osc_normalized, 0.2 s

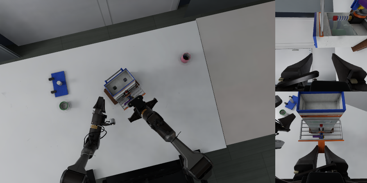R 356 -89 197, 43 22 -88, 43 -90 -2, 20. L 427 86 187, 92 -39 -4, -3 4 -100, 61. Camera 237 -64 1499, 15 -3 -99, -22 -98 0

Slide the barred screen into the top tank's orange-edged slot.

[0.020, 0.013, -0.005, -0.001, -0.014, -0.001, 1.00, 0.000, 0.000, 0.000, 0.000, 0.000, 0.000, -0.20]
